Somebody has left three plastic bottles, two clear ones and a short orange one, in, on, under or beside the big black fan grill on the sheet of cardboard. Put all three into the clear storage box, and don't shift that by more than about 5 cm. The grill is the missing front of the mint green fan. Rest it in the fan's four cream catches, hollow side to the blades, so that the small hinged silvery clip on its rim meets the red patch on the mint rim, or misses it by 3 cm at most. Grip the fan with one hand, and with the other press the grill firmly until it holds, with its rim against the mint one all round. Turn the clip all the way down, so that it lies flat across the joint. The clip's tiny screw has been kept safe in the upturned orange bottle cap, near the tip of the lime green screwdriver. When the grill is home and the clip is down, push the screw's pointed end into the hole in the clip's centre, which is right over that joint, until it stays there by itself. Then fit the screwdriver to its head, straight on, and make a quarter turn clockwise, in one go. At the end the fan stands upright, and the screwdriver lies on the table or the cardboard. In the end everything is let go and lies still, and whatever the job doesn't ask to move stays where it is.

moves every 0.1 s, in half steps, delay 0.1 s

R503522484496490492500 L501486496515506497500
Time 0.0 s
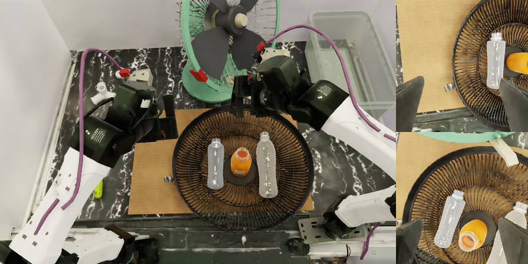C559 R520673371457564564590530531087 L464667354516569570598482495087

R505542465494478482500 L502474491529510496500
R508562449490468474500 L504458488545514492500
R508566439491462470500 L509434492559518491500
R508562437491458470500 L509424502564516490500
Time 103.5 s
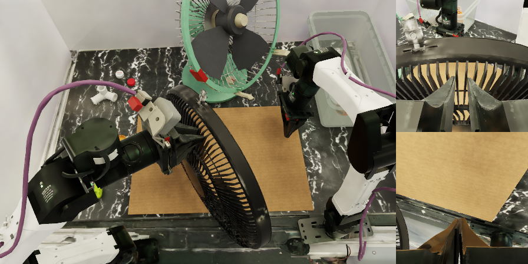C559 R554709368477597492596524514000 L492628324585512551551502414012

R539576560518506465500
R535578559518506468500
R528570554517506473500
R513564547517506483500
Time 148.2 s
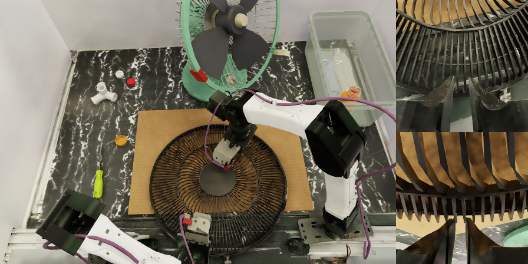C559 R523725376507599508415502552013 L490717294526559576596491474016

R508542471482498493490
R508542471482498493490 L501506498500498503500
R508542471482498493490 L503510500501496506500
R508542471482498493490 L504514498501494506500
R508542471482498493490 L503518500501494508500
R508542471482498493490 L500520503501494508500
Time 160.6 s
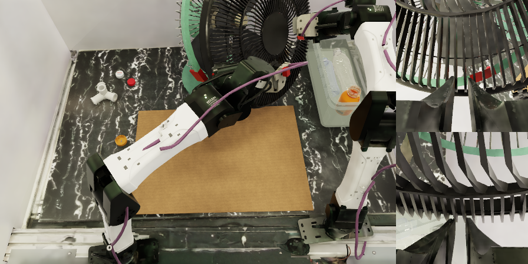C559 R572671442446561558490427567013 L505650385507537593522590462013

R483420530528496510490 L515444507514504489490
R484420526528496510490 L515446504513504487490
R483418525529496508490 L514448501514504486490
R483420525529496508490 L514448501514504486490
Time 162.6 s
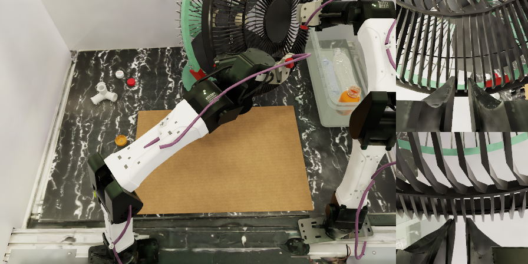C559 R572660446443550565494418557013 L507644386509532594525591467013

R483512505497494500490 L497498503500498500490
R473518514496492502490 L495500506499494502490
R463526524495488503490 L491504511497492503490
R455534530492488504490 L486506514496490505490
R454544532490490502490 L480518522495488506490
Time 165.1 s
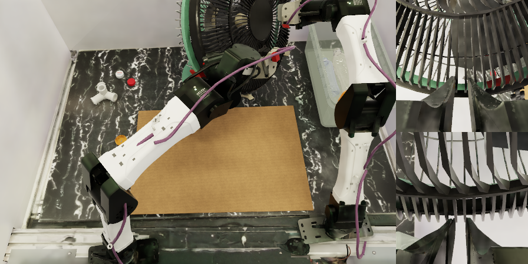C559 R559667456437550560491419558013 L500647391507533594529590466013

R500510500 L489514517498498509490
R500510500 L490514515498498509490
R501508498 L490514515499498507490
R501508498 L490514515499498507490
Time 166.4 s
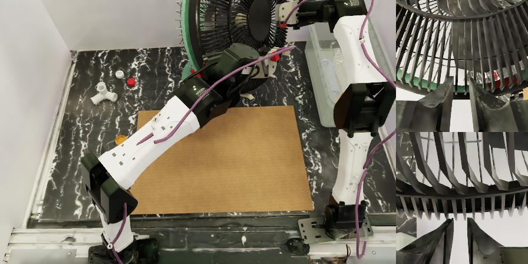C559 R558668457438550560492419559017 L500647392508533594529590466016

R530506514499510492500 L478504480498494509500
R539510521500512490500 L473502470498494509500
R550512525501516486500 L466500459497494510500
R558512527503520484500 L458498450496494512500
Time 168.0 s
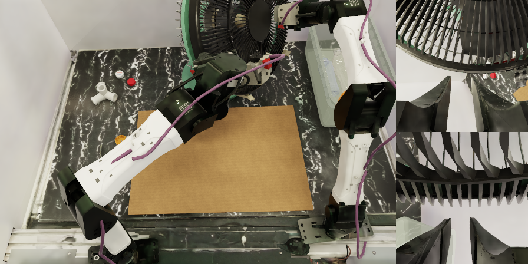C559 R563670457447556564491421561022 L497642383512528595534589470023

R563484508506520487500 L465534479488488524500
R563484508506518487500 L465532479488488524500
R557484505506516489500 L467528481488490521500
R546484504505514491500 L470524483489492520500
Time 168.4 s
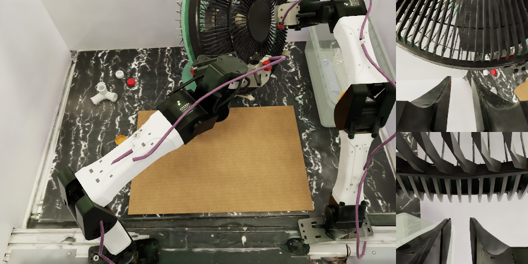C559 R565670457451557566491421561022 L495643382509529595532590470023

R537486502503510493500 L476522488490494515500
R522492502503506497500 L485520490491498514500
R504500501 L492518494492500509500
R497502500 L497514497495500506500
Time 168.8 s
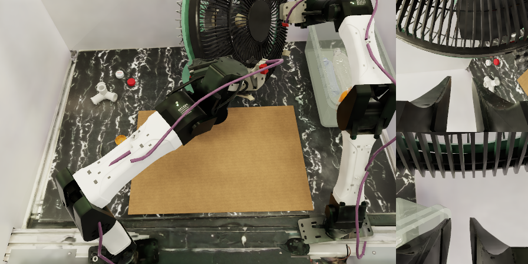C559 R571668457456557570491420559022 L492645380504532595527591468023

R494502501 L501506498
R494502501
R494502501 L504500501
R494502501 L503498503
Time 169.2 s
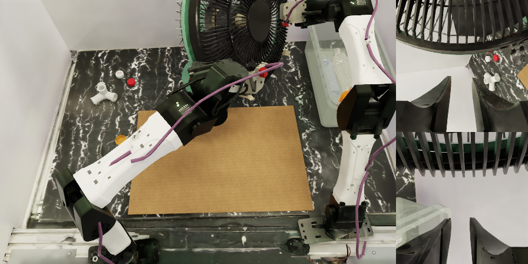C559 R571668457456557570491420559022 L492646380504534594526591466023

R494502501 L503498503
R494502501 L503498503
R494502501 L503498503
R494502501 L503498503
R494502501 L503498503
R497502500 L503498503
L503498503
L503498503
R497504500 L503498503
R497504500 L503498503
R498504499 L503498503
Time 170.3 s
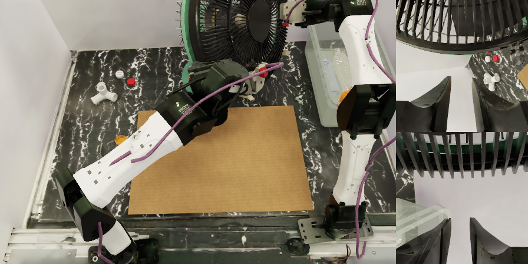C559 R570667458456556570491420559022 L492646380504534594526591466023

hold
R490490477496500505500 L482516516505512494495
R481476454491500511500 L462532531507524488495
R481472454491500511500 L465532528508526491495
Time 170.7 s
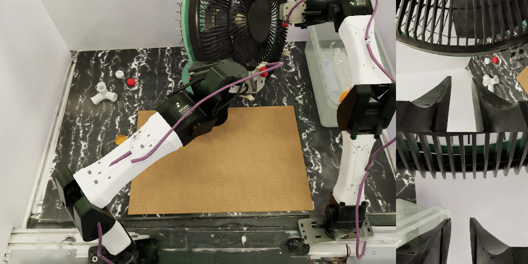C559 R570669456455557569492421560022 L490650381507534594527590466018

R466456444492502517500 L462512531510530488500
R449462436487500523500 L482492529517536483500
R434476429480500525500 L485510529515540484500
R424478425476498530500 L478518534516538487500
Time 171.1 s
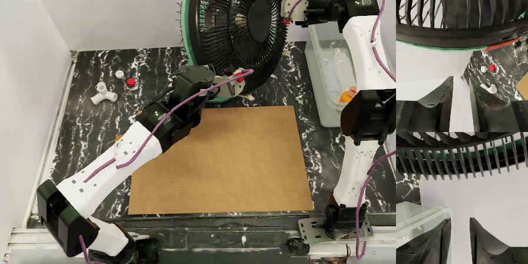C559 R565660449451554568498421561022 L481655386517530594530589466017

R425478424476500530500 L485514534517540485500
R428482424473500530500 L495512532519542487500
R431484423473502530500 L508504532520540488500
R431480423472502531500 L516498531523538488500
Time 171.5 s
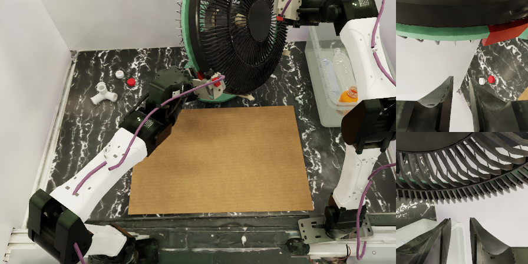C559 R555654439443552564507426566022 L475661392528526592532588466017

R431484423470502530500 L522494530523536488500
R431482423470502530500 L522494520518530491500
R431484423470500530500 L520496511513522497500
R432486425472500529500 L520498504507518501500
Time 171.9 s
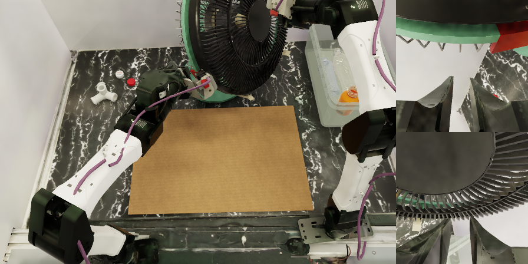C559 R545649429436548560517433572022 L476660396539516591535589470017

R453496444475502521500 L516506500505514504500
R457498452478502518500 L511512499502510504500
R462500459479502516500 L508514499501508506500
R460504460479502516500 L504514501499506504500
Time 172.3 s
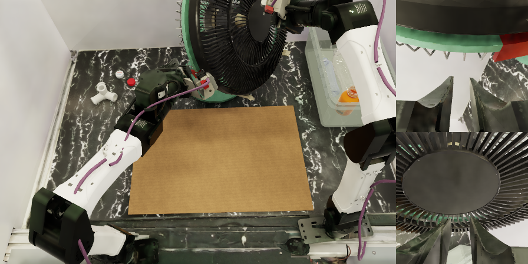C559 R538645422431546556523440577022 L477659396542514590534589470017

R462500461480502515500 L502510501
R468498466484502513500 L500506503
R476496475488502511500 L500504500
R480504486489502507500
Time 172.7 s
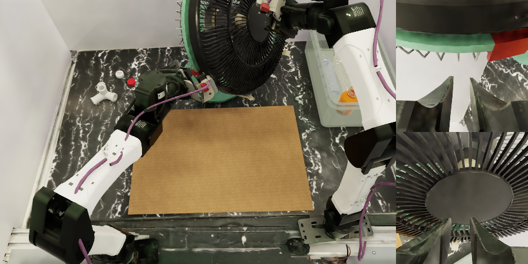C559 R533644417428545554526446580022 L478660396544515589532590469017

R480510499493502505500
R479514506495500503500
R477516512
R479518514
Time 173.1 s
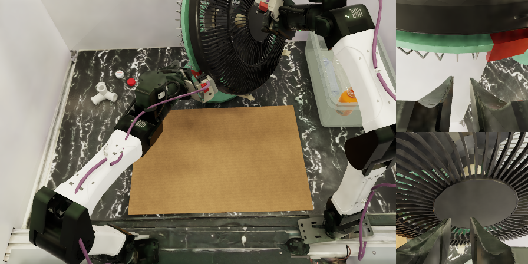C559 R531644416427544553527448581022 L478660396544515589532590469017

R480520515
R485522516
R489524517494502498500
R492526517494504498500
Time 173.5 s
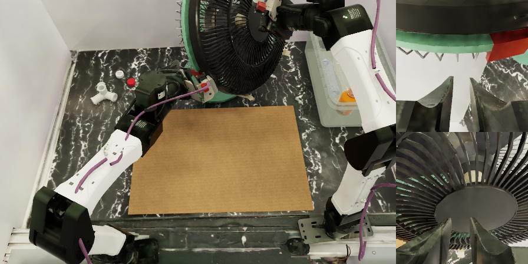C559 R530643416427543553527447581022 L478660396544515589532590469017

R492526517494504498500
R492526517494504498500
R492526517494504498500
R495524516494504498500
R500520513494504498500
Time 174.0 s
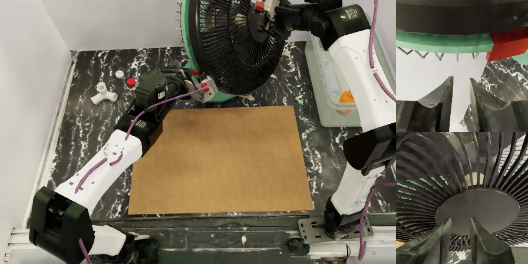C559 R528645417427544552527449581022 L478660396544515589532590469017

R502508507
R503496500
R503490497
R503490497
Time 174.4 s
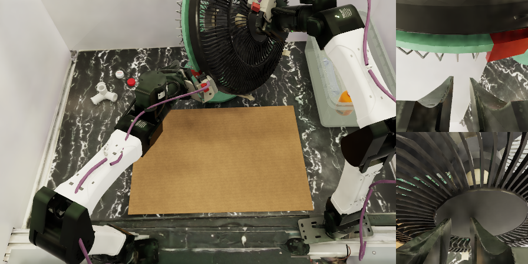C559 R529648418428546552528450582022 L478660396544515589532590469017

R501490496
R501490496
R501490496
R501490496
R501492496
R501496496
R501498496
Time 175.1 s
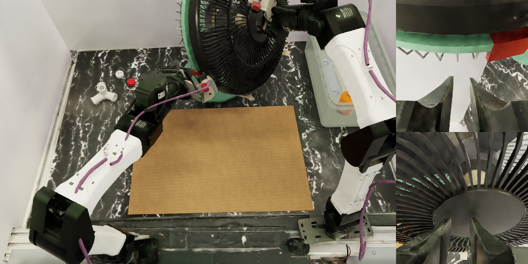C559 R529647418428545553528450582022 L478660396544515589532590469017

hold
hold
R500496497
R501496498
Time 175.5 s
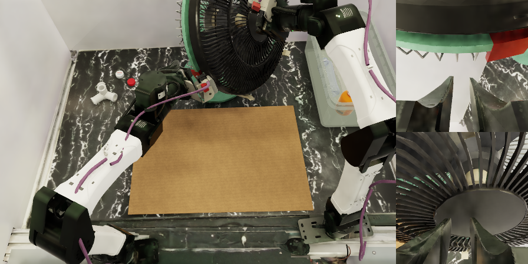C559 R529647418428545552528450582022 L478661396544515589532590469017

R500496500
R500496500
R500496500 L501494506
L502490510499502502500
L506490512
L510488516
L511492519
L512500520
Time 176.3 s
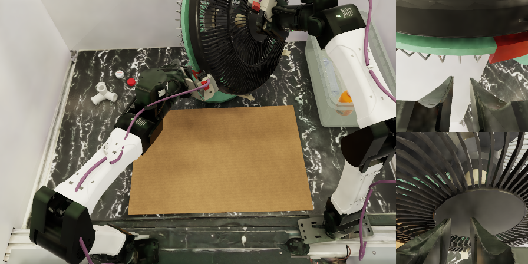C559 R529647418428545553528450582022 L478660397544515588532589469017

L514500521
L516496521
L518490522502504501500
L516488521
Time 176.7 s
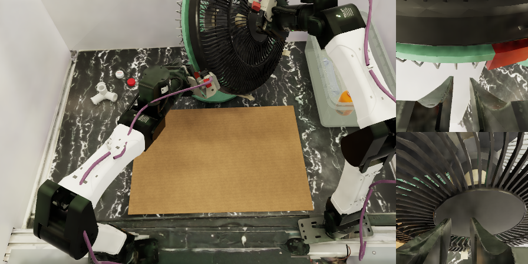C559 R529647418428545553528450582022 L479661399544517588531589467017

L516488521
L519492521
L518494519
L518496519
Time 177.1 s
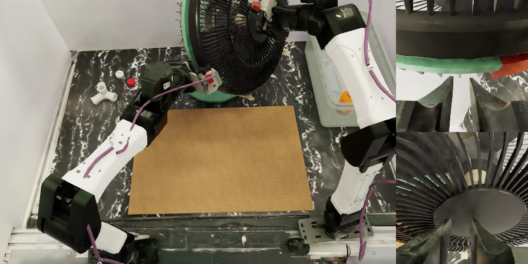C559 R529647418428545553528450582022 L481661401544517588531589467017

L519494518
L517490517
L514490514
L510490510
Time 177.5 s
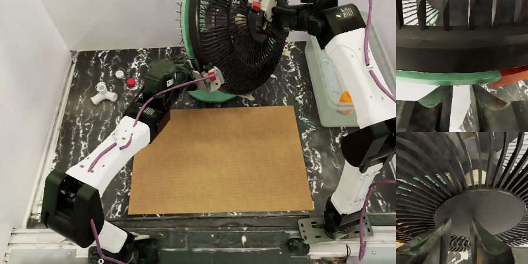C559 R529647418428545552528450582022 L482661403544518588531589467017

L509490508
L508490506
L508490506
L508490506
L506492505
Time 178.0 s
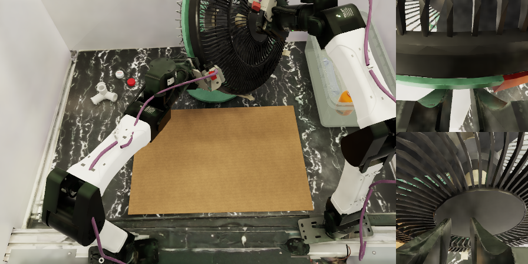C559 R529647418428545552528450582022 L483661404544517588531589467017

L504494501
L503496500
L503496500
L503496500
L503496500
L503496500
L503496500
L503496500
L503496500
L503496500
L503496500
L503496500
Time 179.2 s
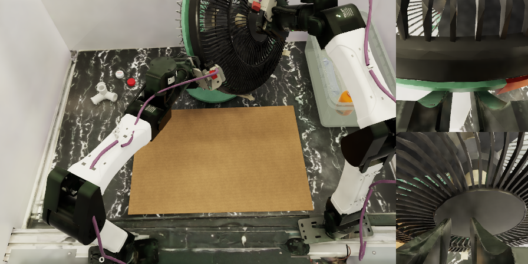C559 R529647418428545552528450582022 L483660404544517588531589467017

L503496500
L503496500
L503496500
L503496500
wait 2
R496500505 L503498500500502500483
R492500509 L503498500500502500483
R487504513 L500500497500502500490
R485516516 L495498496500500500500
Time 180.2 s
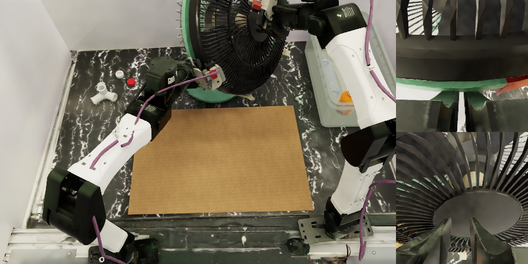C559 R528644418427543554529448581022 L483660404544517588530589467003

R472536521496498499500 L495498496
R460548527494496498500 L497498497
R453554529493494499500 L501494496501502498498
R452558531493492499500 L505488494504504498498
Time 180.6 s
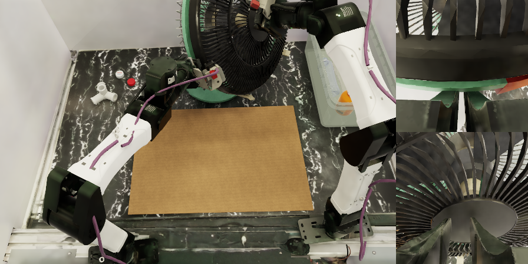C559 R525645418426543552527448581022 L483660404544517588530590467003

R455554528494492501500 L515480491505508497498
R449558525493490502500 L523470488507512495498
R444562524492488501500 L531462484511514493498
R436568525490484502500 L538454479512518492498
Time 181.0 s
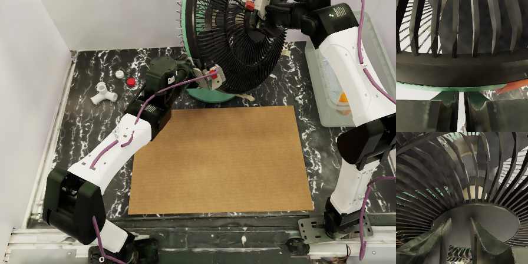C559 R524645419426542552526447581022 L483660404544517588530590467003

R429574525490482502500 L542448477515522491498
R422578527492480504500 L549442475516524490498
R417582526490478502500 L551438472517526488498
R413584528492478504500 L555434470517528488498
R415584526492478504500 L555434470517526488498
R415584526492478504500 L555434470517526488498
R415584526490478502500 L555434470517526488498
R416584524489478504500 L555434470517526488498
R424578524490480502500 L546444475516522490498
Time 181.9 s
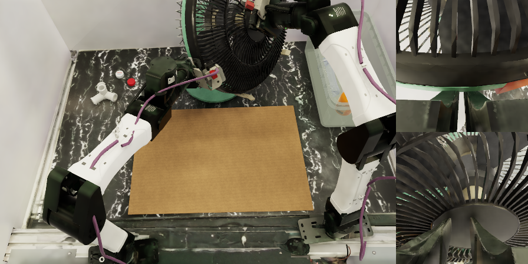C559 R524645420426542552526447581022 L483660404544517588530590467003

R436572522490484502500 L538452479512520492498
R448564520492488501500 L529462483511514493498
R459556518492492501500 L520472488507510495498
R472548516491494498500 L509484492504506498498
R483542515491498498500 L499494494501502498498
R493534512491502498500 L498496496500500500498
R501530511493504497500 L495498496
R501528511494504498500 L494498498
R505526509493506497500 L495498496
R509524508493506497500 L495498496
R513520506493506497500 L495498496
R517518501493506497500 L495498496
R518516497493506497500 L495498496
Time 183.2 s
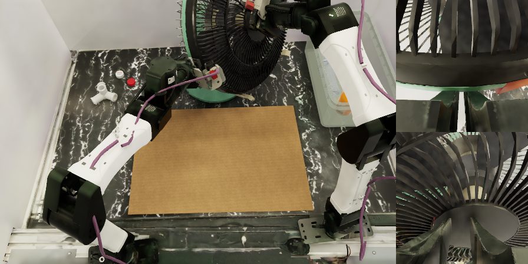C559 R524646419426543552526448581022 L483660404545517588530590467003

R522512495494506498500 L495498496
R525508492494506498500 L495498496
R525506492496506499500 L497498497
R521510494494504498500 L497498497
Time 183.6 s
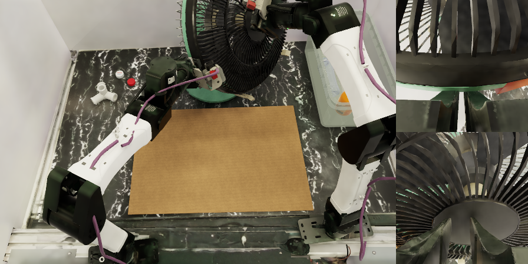C559 R526644419426542553527447581022 L483660404545517588530590467003

R514518496493504497500 L498498496
R510528500493502497500 L498498496
R509528502493502497500 L498498496
R509526502493502497500
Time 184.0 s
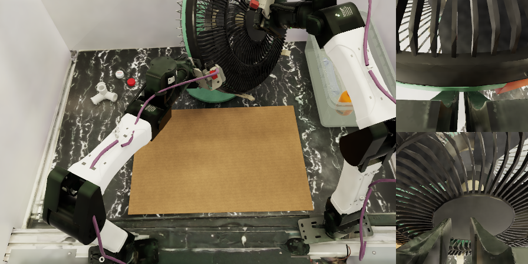C559 R526644418426542553528447580022 L483660404545517588530590467003

R509524502493502497500
R506522502494502498500
R503518503
R502514501
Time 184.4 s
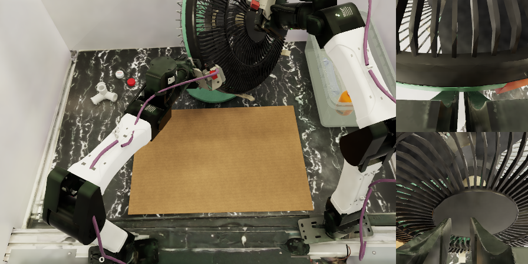C559 R527647418427545552528450582022 L483660404545517588530590467003

hold
R500494503
R500494503
R500494503
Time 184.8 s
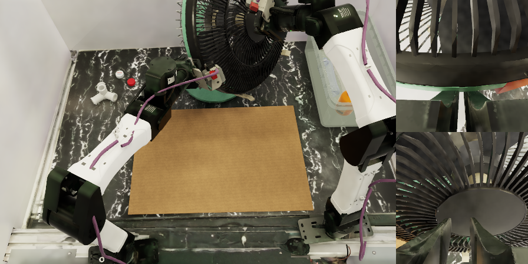C559 R527647418427545552527450582022 L483660404545517588530590467003

R502494501
R502494501
R502494501
R502494501
R499494502
R499494502
R499494502
R500494500
R500494500
R500496500
hold
R500496500
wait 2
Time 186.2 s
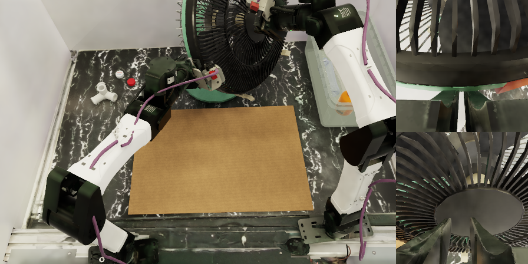C559 R527647418427545552528450582022 L483660404545517588530590467003

hold
L498498499500498500514
L498498499500498500514
L498498499500498500513
L495512506496494502500
L493514512497492503500
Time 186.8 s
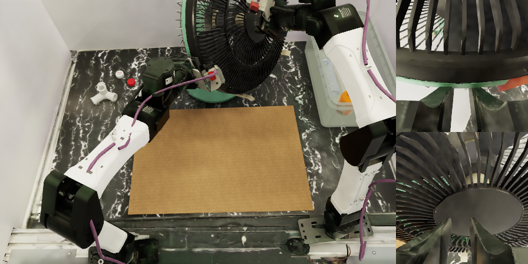C559 R527647418428545552528450582022 L483658402548516587530590467015

L493514512497492503500
L478512490499492502500
L461512469500492500500
L461510450497484500500
L468500438496478502500
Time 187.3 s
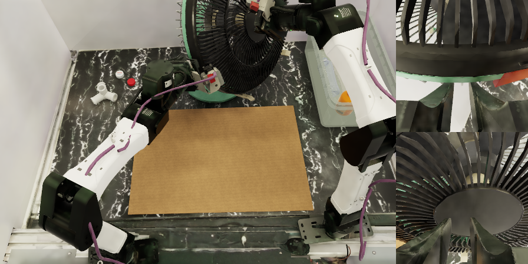C559 R527647418428545552528450582022 L481660399546516587530590468016

L491488444491466505500
L510506446481456511500
L515526453470446514493
L509522461469438516493
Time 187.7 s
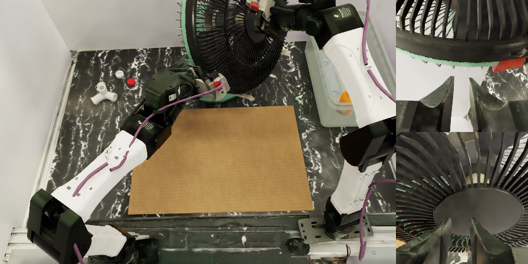C559 R527647418428545552528450582022 L486653389536515592533590472014

L499522466471432517495
L495530462469430519500
L496540461472430519500
L497546459476432517500
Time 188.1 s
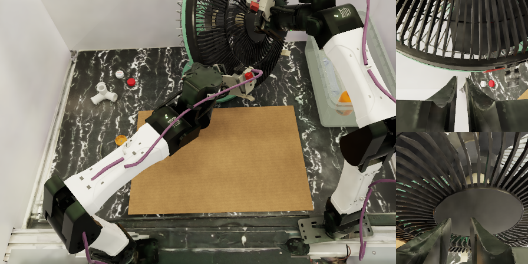C559 R527647418428545552528450582022 L493650384512524596536589473008

L499556466486436511500
L497562472492442507500
L492558478496452505500
L490548484500460503500
